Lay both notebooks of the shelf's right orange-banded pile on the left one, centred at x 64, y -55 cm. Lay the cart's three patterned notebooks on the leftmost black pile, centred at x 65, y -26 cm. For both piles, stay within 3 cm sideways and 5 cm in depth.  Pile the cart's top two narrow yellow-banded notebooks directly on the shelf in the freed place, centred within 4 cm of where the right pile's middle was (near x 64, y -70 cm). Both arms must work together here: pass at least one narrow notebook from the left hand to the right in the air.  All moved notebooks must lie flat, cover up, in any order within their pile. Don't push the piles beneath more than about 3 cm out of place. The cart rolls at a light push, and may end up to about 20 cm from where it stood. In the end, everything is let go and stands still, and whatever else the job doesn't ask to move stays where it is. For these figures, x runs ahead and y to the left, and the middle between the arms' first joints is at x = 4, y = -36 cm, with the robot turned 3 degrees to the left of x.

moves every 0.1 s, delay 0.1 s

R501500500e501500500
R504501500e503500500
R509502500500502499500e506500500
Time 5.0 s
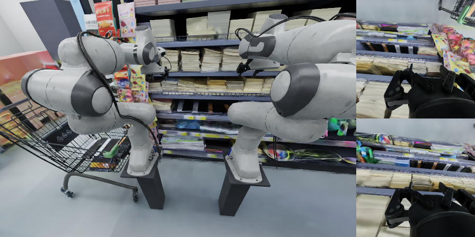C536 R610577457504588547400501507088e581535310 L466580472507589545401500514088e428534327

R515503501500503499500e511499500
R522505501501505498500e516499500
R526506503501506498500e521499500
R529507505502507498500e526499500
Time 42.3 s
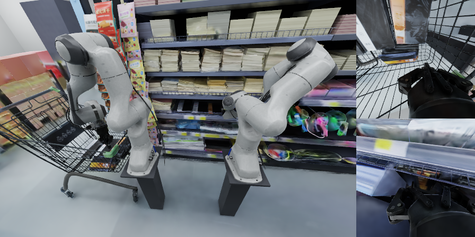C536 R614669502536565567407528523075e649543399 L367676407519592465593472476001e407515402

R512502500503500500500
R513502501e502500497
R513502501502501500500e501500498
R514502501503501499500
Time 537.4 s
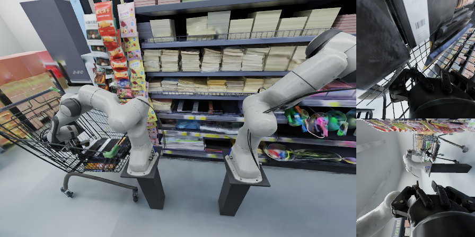C536 R600625426402500478500600500048e646532371 L309715399548569446559429461060e360584414

L501498499
L501498499
L501498500
L502498500
L505498499500501498500
L508497499499502495500
L510496498499503493500
L512496498499504491500
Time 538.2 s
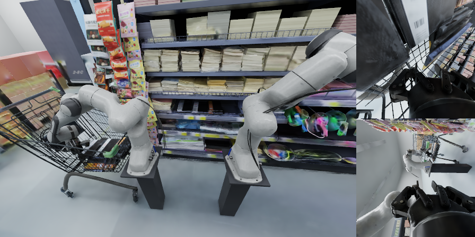C536 R600625426402500478500600500048e646532371 L310714398549568445557427462060e360584414

L511498499500504490500
L511499499501505489500
L507497498501505490494
L503493497501504491494
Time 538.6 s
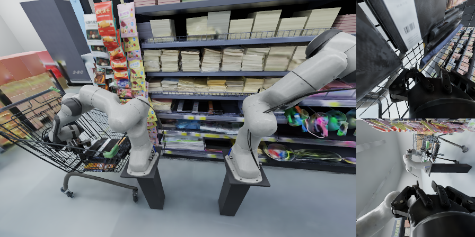C536 R600625426402500478500600500048e646532371 L314713398552563442550423461058e360584415

L501490497501504492491
L500487496501503492495
L499486496501503492492
L499485496501503493495
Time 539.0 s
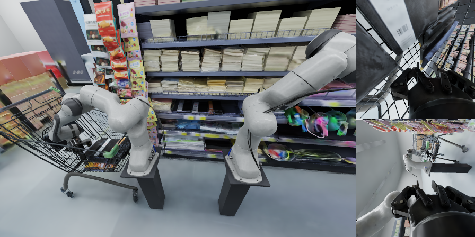C536 R600625426402500478500600500048e646532371 L315710397553560440546420461047e360585415

L499485496501503493491
L499484496501503493494
L500482495501503493491
L501482495501503493495
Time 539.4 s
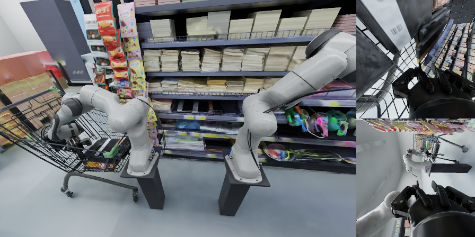C536 R600625426402500478500600500048e646532371 L314707397554558439543419461036e360584415

L501479495501502494491
L502477495501502494495
L503475495501502495490
L504474494502502495494
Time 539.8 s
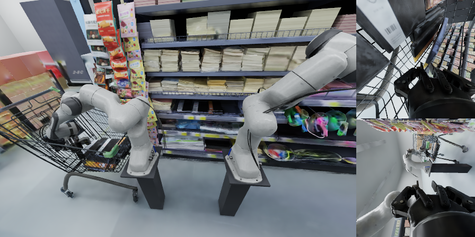C536 R600625426402500478500600500048e646532371 L314703396555556438540417461026e361582415

L507473494502502495490
L509473493502502495495
L509479494502502496479
L508484495502502496484
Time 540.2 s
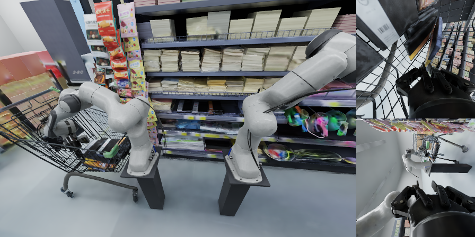C536 R600625426402500478500600500048e646532371 L314697395556556438539417461012e361578415

L507490497502502496485
L506493497502502496492
L505495497502502496492
L504495498502501497492
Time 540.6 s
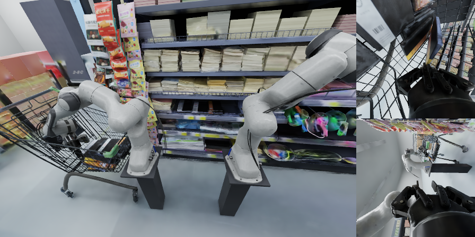C536 R600625426402500478500600500048e646532371 L315696395556555438538417460008e361576415

L503495498501501497492
L502496498
L501497498
L501498498
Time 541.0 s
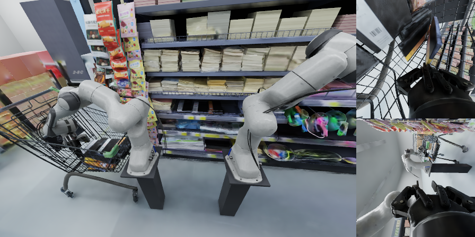C536 R600625426402500478500600500048e646532371 L316695395556555438536416459008e362576415

L501498498
L501498498
L501498498
hold
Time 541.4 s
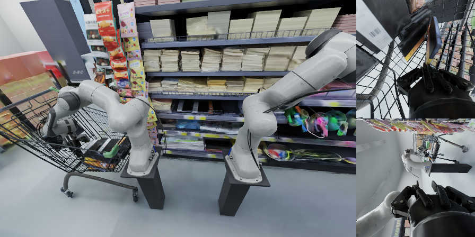C536 R600625426402500478500600500048e646532371 L316695395556554438536416459008e362575415

hold
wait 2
L500495499502501503492
L500490498504503505492
L500486498506505507492
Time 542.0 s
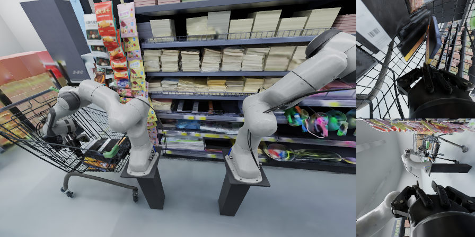C536 R600625426402500478500600500048e646532371 L316693394556556439536417458008e362571415

L500483499507507509492
L500481499507508509492
L499481499507509510493
L499481499507510510493
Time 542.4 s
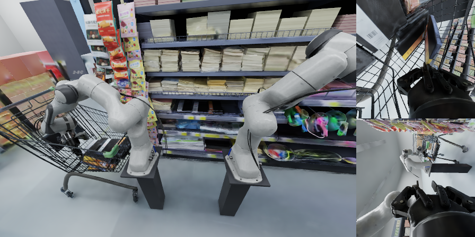C536 R600625426402500478500600500048e646532371 L316689394550562440540422452008e365562414

L500482500507510510493
L502486499506508508514
L503491499504505507507
L504496500503504506507
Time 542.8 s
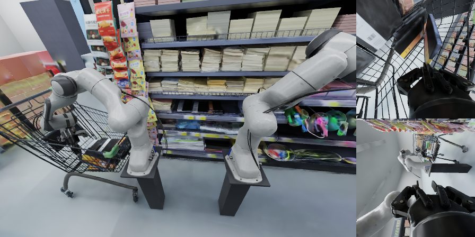C536 R600625426402500478500600500048e646532371 L318683393543568441542427446015e369552413

L503503504502504506500
L502506507501504506500
L502506507500504506500
L502506509500504506500
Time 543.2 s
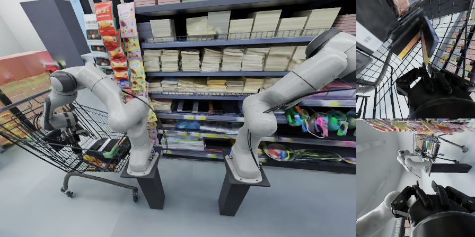C536 R600625426402500478500600500048e646532371 L320683392541569440541427445015e371548413

L502506510500503507500
L501507511500503508500
L501507512500503508500
L498507513500503506495
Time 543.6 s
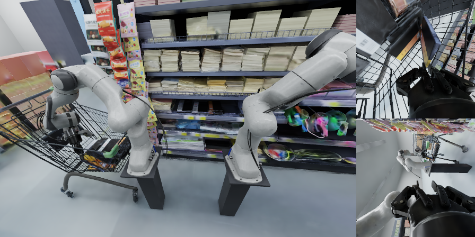C536 R600625426402500478500600500048e646532371 L323684392539569438541427445015e372547413

L495508514500503503495
L492508514500502504486
L491508513500502504490
L491508512500502504491
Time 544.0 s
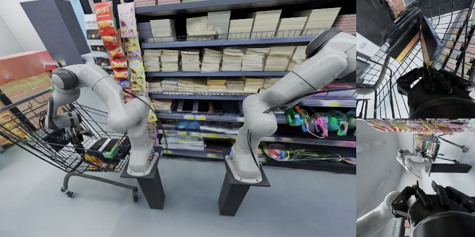C536 R600625426402500478500600500048e646532371 L323684393538568438540427445009e373546414

L491508511500501504491
L491508511500501504491
L491508510500501504491
L491508510500501503491
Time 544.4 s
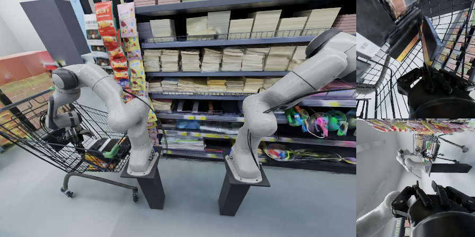C536 R600625426402500478500600500048e646532371 L323684393538568437541427445009e373547414

L492507508
L494506506
L496505504
L497503503
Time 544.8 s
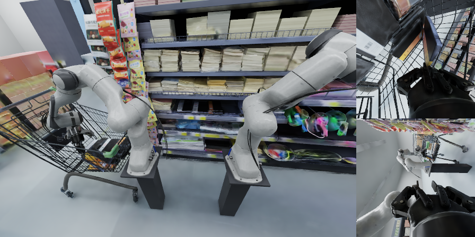C536 R600625426402500478500600500048e646532371 L322685395536569436541427445008e373548415

L498502502
L499501502
hold
hold
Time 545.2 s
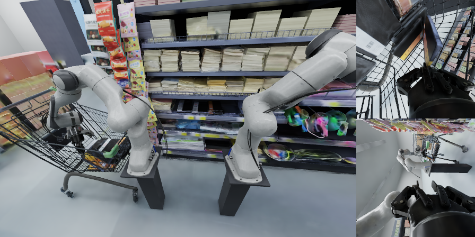C536 R600625426402500478500600500048e646532371 L321685395535569437541428444008e373548415

hold
L503489505
L504477509
L506466512
L509456513
L515440515
L520429516
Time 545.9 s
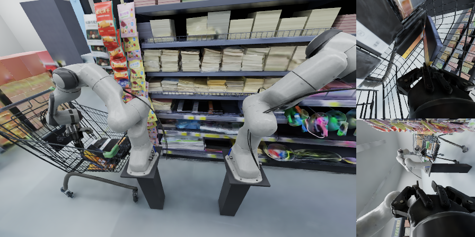C536 R600625426402500478500600500048e646532371 L319679399534570437543429444008e375543415

L525422518
L527420518
L530420518501501497492
L532421518501501496492
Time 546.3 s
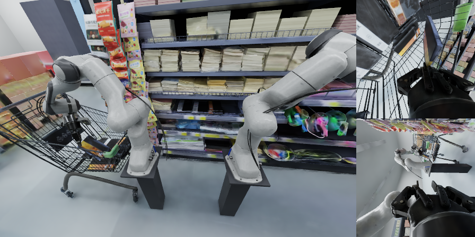C536 R600625426402500478500600500048e646532371 L321658406533570437545429445008e383534414

L537423520501499495492
L541424523501497493492
L544431523499491490492
L545437523498485487492
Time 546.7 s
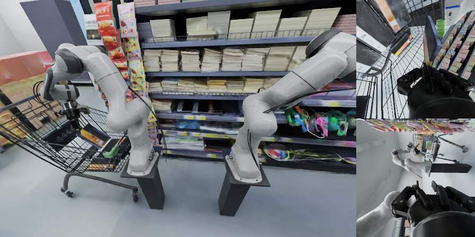C536 R600625426402500478500600500048e646532371 L328638413537569438545428447008e392526412

L542447521497481486492
L537455519496478485492
L531466516496480487492
L524474513496483488492
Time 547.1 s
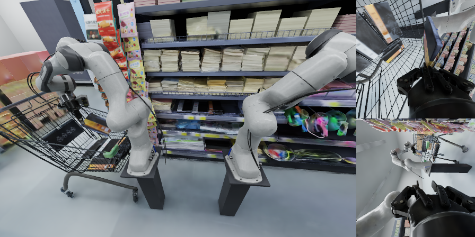C536 R600625426402500478500600500048e646532371 L339623418556561444546421459008e394525412

L520480511496485489492
L519482511497486489492
L523479513496483488492
L527475515496480486492
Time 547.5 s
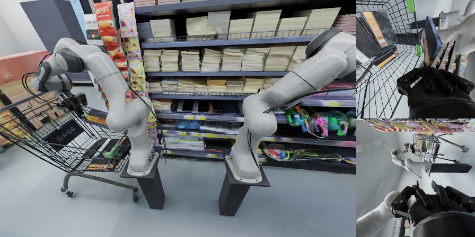C536 R600625426402500478500600500048e646532371 L345619420568554451545416470008e392526413

L532472517496478485492
L534471518496477484492
L539472520495478484492
L542473521495479484492
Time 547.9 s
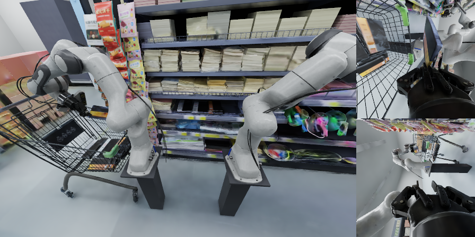C536 R600625426402500478500600500048e646532371 L355612426585541467538409486008e389528412

L536479517497484487492
L540483516498489489492
L546486515499492490492
L553485516500493491492
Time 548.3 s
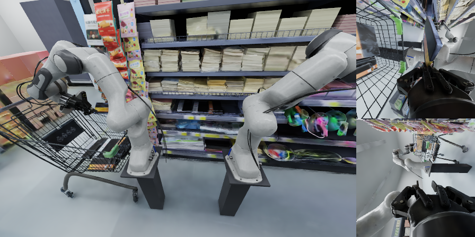C536 R600625426402500478500600500048e646532371 L364611430592531475531405494008e390527412

L547484513500495493492
L550483511501497494492
L553484511502497495492
L558486511502497496492
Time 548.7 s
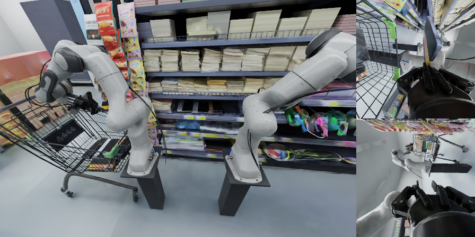C536 R600625426402500478500600500048e646532371 L373609433594526477526403496008e393525412

L550489509502497497492
L552491509502498498492
L554492509502498498492
L559492510502497498492
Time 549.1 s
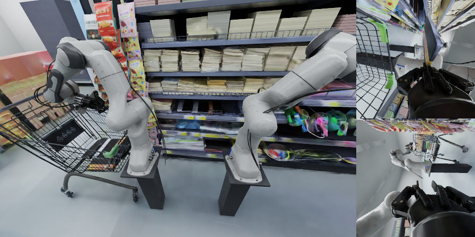C536 R600625426402500478500600500048e646532371 L385608435595522477522402498008e399521410

L548492507503497499492
L549492506503497499492
L551492506503497499492
L557492508503497498492
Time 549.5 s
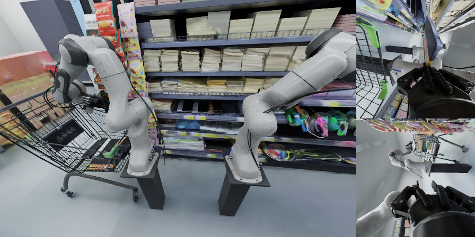C536 R600625426402500478500600500048e646532371 L397607437596520478520402498008e405518408

L548493506503498499492
L550493506503498499492
L552493506502498499492
L557493506502498499492
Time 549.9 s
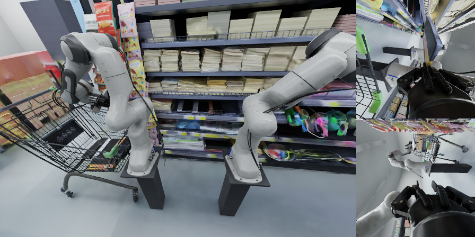C536 R600625426402500478500600500048e646532371 L408607438596518478518402499008e410515406

L549493505503498499492
L550494504503498500492
L552495505503498500492
L557495505503497499492
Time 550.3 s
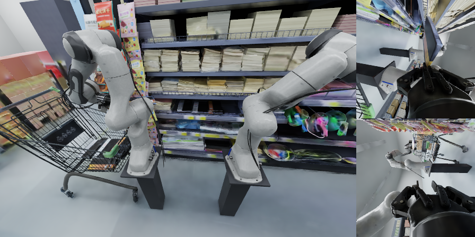C536 R600625426402500478500600500048e646532371 L420607440596516478517401499008e416512403

L547495504503498499492
L548496503503498500492
L550498503503498500492
L555499504503498500492
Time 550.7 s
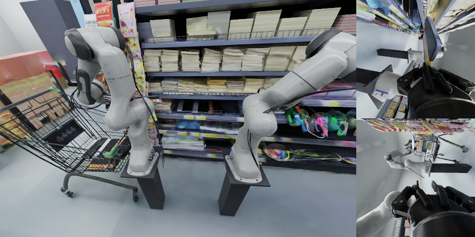C536 R600625426402500478500600500048e646532371 L432608441596515478515401499008e421511401

L547498503503498500492
L548498502503498500492
L549499502503498500492
L554500502503498499492
